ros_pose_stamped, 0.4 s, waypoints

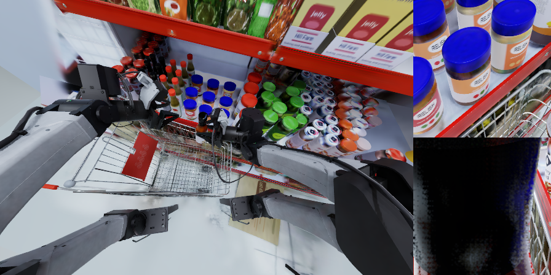R 294 -29 152, 37 90 -21, 92 -38 -3, 47. L 347 76 216, 41 -77 -50, -89 -46 -2, 65. Camera 57 1 555, 44 -10 -89, -12 -99 6
right_pose: {position: {x: 0.2937, y: -0.0295, z: 0.1521}, orientation: {x: -0.652, y: -0.426, z: -0.516, w: 0.357}}
right_gripper: {position: 0.0467}
left_pose: {position: {x: 0.3471, y: 0.0763, z: 0.2158}, orientation: {x: 0.735, y: -0.455, z: 0.434, w: 0.253}}
left_gripper: {position: 0.0648}

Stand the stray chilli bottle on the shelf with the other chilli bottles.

right_pose: {position: {x: 0.2930, y: 0.0091, z: 0.1496}, orientation: {x: -0.547, y: -0.541, z: -0.452, w: 0.451}}
right_gripper: {position: 0.0025}
left_pose: {position: {x: 0.2989, y: 0.0832, z: 0.2476}, orientation: {x: 0.629, y: -0.546, z: 0.416, w: 0.365}}
